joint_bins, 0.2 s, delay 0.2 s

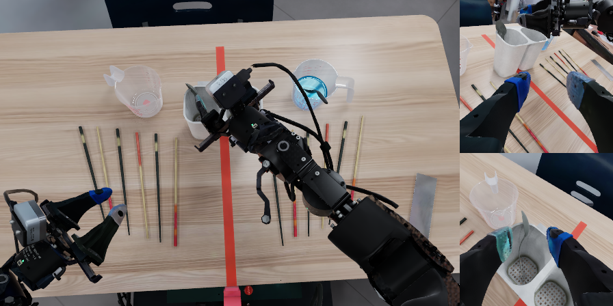R joints 34 19 -53 67 31 1 -11, 424 29 174, 73 57 -38, 64 -77 8, 32. L joints 17 -70 36 90 -49 -34 -44, 232 171 213, 65 -75 -9, -69 -64 34, 35. Camera 140 7 754, 28 -2 -96, -5 -100 1

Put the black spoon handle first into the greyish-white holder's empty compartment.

120 140 134 144 134 119 118 91 128 128 128 128 128 128 128 102
